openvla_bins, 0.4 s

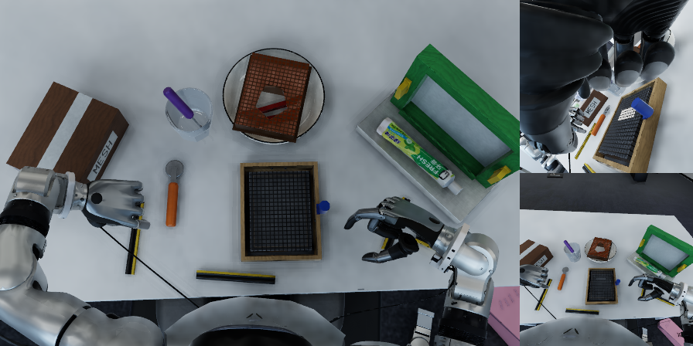R 150 102 829, -84 48 26, 48 88 -8, 43, tips 3 -65 139, 2 -122 137, 13 -74 87, 27 -78 83, 40 -81 75. L -216 81 928, 6 34 94, 100 5 -8, 26, tips -4 76 133, -6 115 132, 5 79 82, 19 82 79, 34 82 75. Camera 947, 0 -25 -97

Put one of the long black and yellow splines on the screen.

128 128 128 128 128 128 141 128 128 128 128 128 128 128 128 128 128 128 128 128 128 128 129 130 135 128 128 128 93 128 128 128 128 128 128 128 128 128 128 128 128 128 128 128
